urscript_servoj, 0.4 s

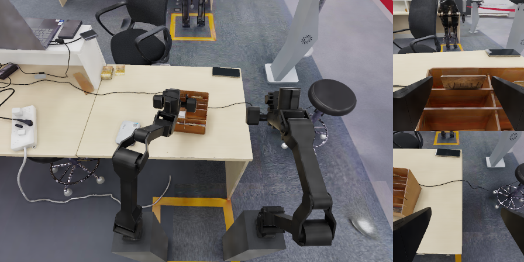R joints 0 70 73 -44 1 1, 354 -251 270, 75 -1 -66, -2 -100 0, 86. L joints -19 116 69 29 -12 -3, 551 90 141, 95 -12 -29, -13 -99 0, 75. Camera -149 37 920, 54 -3 -84, -2 -100 3
servoj([0.0024, 1.2283, 1.2749, -0.7679, 0.0122, 0.0108]) # right
rq_move(0) # right
servoj([-0.3383, 2.0191, 1.2071, 0.5080, -0.2012, -0.0606]) # left
rq_move(32) # left

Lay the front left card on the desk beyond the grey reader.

servoj([-0.3607, 1.7810, 1.2243, -0.0239, -0.1957, -0.1209]) # left
rq_move(33) # left
